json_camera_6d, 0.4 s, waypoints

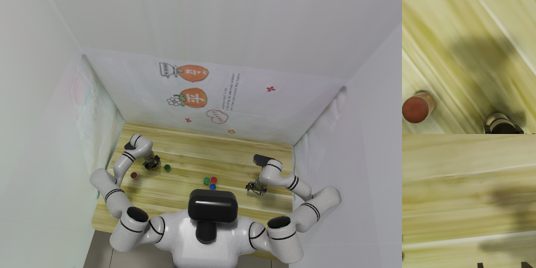R 264 275 1164, 0 44 90, 97 21 -10, 56. L -256 172 1299, 0 42 91, 71 -64 30, 35. Camera 1280, 0 -43 -90
{"right": {"position": [0.264, 0.275, 1.164], "rotation": [0.235, -0.875, 0.423, 0.972, 0.212, -0.102], "gripper": 0.056}, "left": {"position": [-0.256, 0.172, 1.299], "rotation": [-0.707, -0.639, 0.303, 0.707, -0.642, 0.298], "gripper": 0.035}}

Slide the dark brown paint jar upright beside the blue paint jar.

{"right": {"position": [0.265, 0.275, 1.164], "rotation": [0.236, -0.875, 0.422, 0.972, 0.212, -0.103], "gripper": 0.056}, "left": {"position": [-0.222, 0.220, 1.278], "rotation": [-0.739, -0.609, 0.290, 0.674, -0.668, 0.315], "gripper": 0.028}}
